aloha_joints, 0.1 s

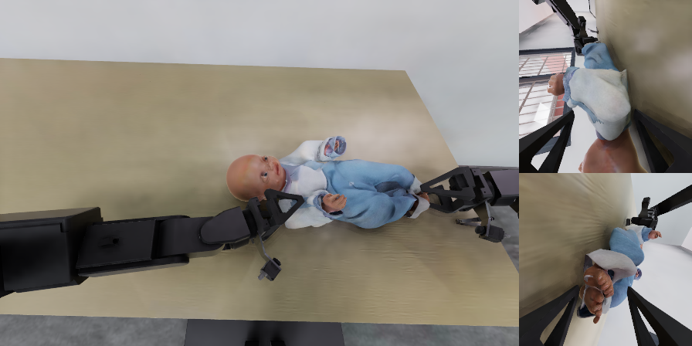R joints -3 68 37 -78 44 -33 -69, 402 -358 45, 8 93 -36, -3 36 93, 71. L joints 30 -38 -87 118 -58 -6 -15, 360 -44 63, 38 -90 -21, -3 22 -98, 89. Torso joints 100. Base. Camera 217 24 465, 50 -1 -87, -1 -100 1
[0.518, -0.655, -1.513, 2.054, -1.011, -0.098, -0.265, 0.89, -0.058, 1.195, 0.638, -1.362, 0.765, -0.577, -1.213, 0.71, 0.100, 0.000, 0.000, 0.000]

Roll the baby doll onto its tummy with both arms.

[0.519, -0.650, -1.513, 2.050, -1.010, -0.099, -0.265, 0.89, -0.060, 1.190, 0.639, -1.363, 0.766, -0.577, -1.212, 0.73, 0.100, 0.000, 0.000, 0.000]
